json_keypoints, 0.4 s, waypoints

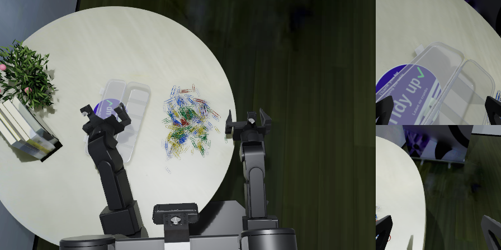R 439 -228 80, 92 1 -39, 2 -100 0, 99. L 450 222 104, 81 -2 -59, 28 -87 41, 99. Camera 66 -24 1409, 25 -1 -97, -4 -100 0
{"right": {"points": [328.2, -229.5, 126.4, 437.7, -168.2, 79.5, 439.7, -287.4, 79.9]}, "left": {"points": [353.1, 223.9, 175.0, 466.7, 170.1, 128.5, 432.8, 273.1, 79.3]}}

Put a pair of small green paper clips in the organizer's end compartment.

{"right": {"points": [328.1, -247.9, 128.9, 437.5, -186.3, 82.0, 439.7, -305.5, 82.2]}, "left": {"points": [353.4, 198.5, 185.5, 447.2, 155.8, 116.4, 434.3, 212.3, 92.5]}}
